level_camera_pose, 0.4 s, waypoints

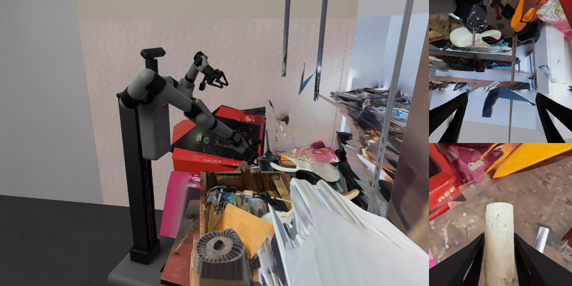R 230 731 1671, 50 78 38, 61 -2 -79, 37. L 50 295 1727, 74 61 -28, 34 3 94, 89. Camera 745, 0 34 94, 100 0 0
R557683668550578538561498421037 L513574682574561472534503594089

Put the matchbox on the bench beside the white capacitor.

R557682669550577539562500422049
